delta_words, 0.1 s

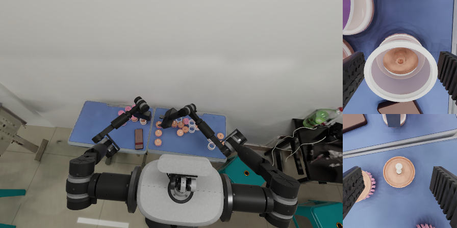R -58 1211 633, -54 82 18, 32 0 95, 64. L -205 1268 673, 0 100 0, 95 0 -32, 67. Camera 1301, 1 87 50, 100 -1 0

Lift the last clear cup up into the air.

R tipaway 0 close 1 L right 0 close 6
